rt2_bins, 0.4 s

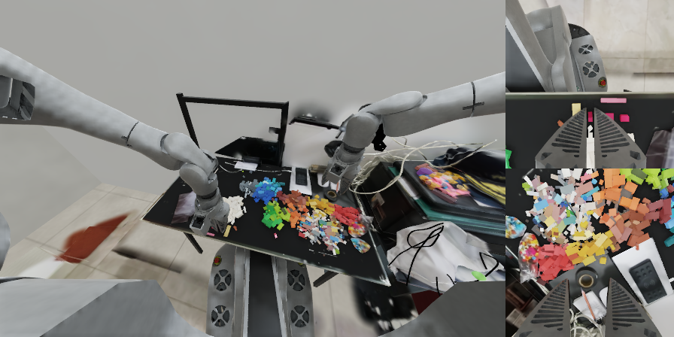R 311 -326 109, 15 -15 -98, 72 69 0, 70. L 163 166 20, -1 0 -100, 23 97 0, 10. Base. Camera -107 25 597, 75 1 -67, 0 -100 -1

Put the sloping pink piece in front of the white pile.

0 128 128 128 128 128 128 103 130 129 127 128 127 128 210 128 128 128
